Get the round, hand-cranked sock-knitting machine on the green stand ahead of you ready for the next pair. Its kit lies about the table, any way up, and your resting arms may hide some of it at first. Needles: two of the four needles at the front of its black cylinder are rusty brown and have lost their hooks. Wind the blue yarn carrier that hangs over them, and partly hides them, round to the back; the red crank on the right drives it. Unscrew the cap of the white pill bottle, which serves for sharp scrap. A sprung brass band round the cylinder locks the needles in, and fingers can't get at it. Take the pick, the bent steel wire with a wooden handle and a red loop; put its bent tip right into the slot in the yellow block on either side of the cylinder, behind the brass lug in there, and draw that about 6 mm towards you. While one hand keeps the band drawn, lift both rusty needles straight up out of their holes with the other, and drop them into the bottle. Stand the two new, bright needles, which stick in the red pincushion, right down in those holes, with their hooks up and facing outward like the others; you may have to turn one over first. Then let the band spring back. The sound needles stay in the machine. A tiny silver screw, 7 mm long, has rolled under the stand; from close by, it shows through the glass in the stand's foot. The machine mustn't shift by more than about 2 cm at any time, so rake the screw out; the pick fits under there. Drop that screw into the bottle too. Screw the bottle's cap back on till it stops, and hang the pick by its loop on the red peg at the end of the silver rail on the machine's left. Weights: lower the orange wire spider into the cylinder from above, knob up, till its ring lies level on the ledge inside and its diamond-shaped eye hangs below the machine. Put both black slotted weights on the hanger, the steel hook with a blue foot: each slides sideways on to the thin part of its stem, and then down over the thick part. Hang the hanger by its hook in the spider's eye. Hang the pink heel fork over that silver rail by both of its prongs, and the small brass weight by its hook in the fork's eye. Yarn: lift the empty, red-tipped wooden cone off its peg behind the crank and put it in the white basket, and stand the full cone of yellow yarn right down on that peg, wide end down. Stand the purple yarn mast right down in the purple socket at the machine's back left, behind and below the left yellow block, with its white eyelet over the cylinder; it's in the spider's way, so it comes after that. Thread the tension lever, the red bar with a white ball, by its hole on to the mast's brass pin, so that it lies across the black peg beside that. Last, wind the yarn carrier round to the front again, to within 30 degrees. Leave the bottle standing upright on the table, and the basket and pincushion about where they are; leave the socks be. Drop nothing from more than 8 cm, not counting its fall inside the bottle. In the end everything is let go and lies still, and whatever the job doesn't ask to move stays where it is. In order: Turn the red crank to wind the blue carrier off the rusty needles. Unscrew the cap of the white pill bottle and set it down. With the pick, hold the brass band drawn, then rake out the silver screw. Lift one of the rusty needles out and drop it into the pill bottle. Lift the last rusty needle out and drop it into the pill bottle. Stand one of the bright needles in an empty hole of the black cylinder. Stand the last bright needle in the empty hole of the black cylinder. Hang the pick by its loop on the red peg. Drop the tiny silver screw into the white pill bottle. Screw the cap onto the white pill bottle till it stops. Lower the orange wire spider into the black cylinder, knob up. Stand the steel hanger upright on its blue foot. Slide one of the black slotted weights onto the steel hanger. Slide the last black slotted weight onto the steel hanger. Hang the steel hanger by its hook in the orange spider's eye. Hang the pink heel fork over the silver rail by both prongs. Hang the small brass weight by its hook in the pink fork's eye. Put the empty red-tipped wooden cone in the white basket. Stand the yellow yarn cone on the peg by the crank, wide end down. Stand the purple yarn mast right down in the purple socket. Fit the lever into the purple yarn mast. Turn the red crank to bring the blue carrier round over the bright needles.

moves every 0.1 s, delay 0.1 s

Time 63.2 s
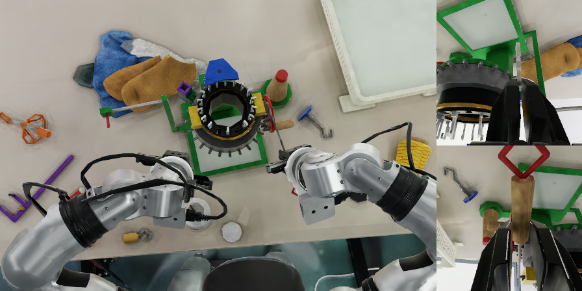C574 R533688297489594532406500466014e576640262 L491680299508587548402499519003e448643258

L536450516500511497497
L532453521501509497497
L519472518500504497497
L508487513500501497497
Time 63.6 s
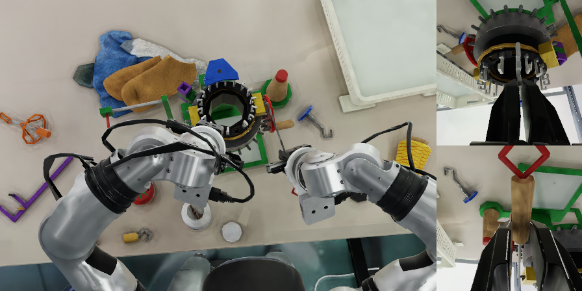C574 R533688297489594532406500466014e576640262 L503667306515588546405499532003e459638265

L501496509e504495498
L502498507e504494497
L499502506
L499505504
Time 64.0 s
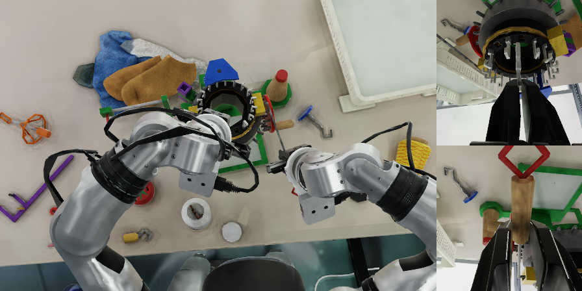C574 R533688297489594532406500466014e576640262 L504667308516588545406501533003e462637266

L499503502
L498500503
L499497502
L499496502
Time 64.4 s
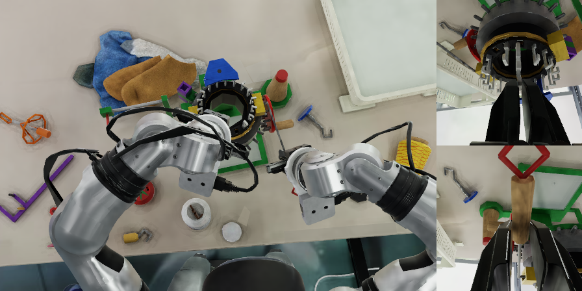C574 R533688297489594532406500466014e576640262 L504669308516588545406501533003e462637266

L500496502
L500496502
L499496502
L500497501
L500498500
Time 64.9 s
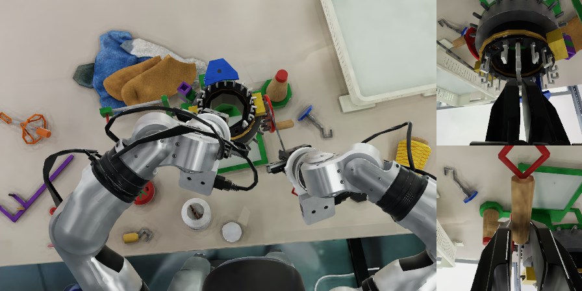C574 R533688297489594532406501466014e576640262 L504668308516588545405501532003e461637266

hold
hold
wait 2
L500501500
L500502500502500501497
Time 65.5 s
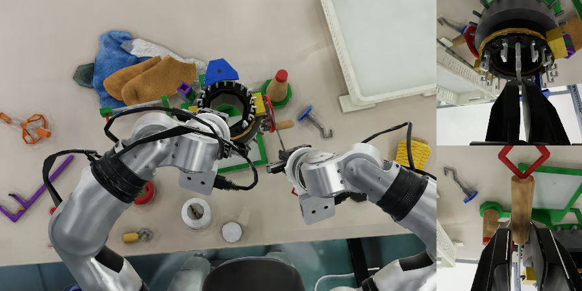C574 R533688297489594532406501466014e576640262 L504668308516587546405501532003e461637266

L501503500
L501505500
L500504500
L500503500
